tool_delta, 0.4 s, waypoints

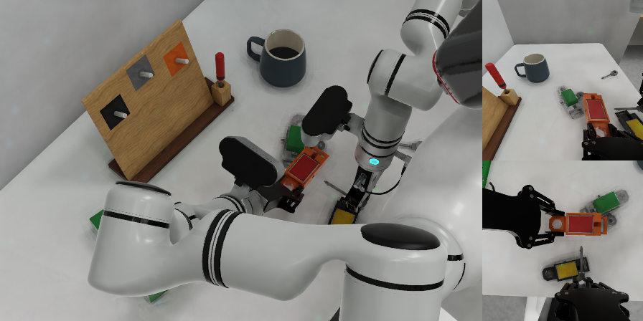R 199 1012 499, 1 100 -4, 59 3 81, 20. L 79 1014 529, 44 71 55, 78 0 -62, 32. Camera 1079, 0 87 50, 100 0 0

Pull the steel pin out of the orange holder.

R505558498506490490487 L472519503501499498488
